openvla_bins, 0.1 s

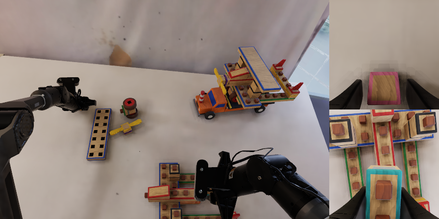R 117 212 572, -30 46 83, 13 -85 52, 31. L -348 -17 908, -2 13 99, 100 0 2, 49. Camera 733, 0 -61 -79

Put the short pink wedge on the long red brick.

119 128 133 123 126 123 0 128 128 128 128 128 128 126
